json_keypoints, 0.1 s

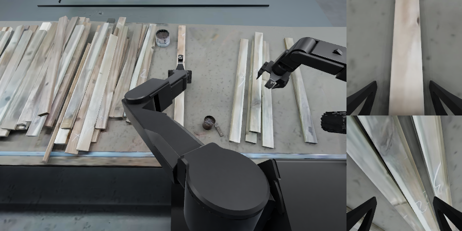R 508 -167 114, 11 7 -99, 59 80 12, 83. L 615 254 23, 64 0 -77, -2 -100 -1, 79. Camera -3 277 752, 45 1 -89, 1 -100 -1
{"right": {"points": [495.5, -175.7, 232.7, 478.1, -208.4, 107.6, 538.6, -126.5, 119.7]}, "left": {"points": [538.3, 253.3, 115.6, 613.8, 203.8, 22.3, 615.3, 303.3, 23.7]}}

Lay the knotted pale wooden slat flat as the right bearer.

{"right": {"points": [490.7, -169.3, 227.2, 481.0, -212.5, 104.4, 531.7, -123.5, 112.1]}, "left": {"points": [524.8, 249.8, 157.8, 601.1, 197.8, 66.1, 604.1, 298.6, 66.8]}}
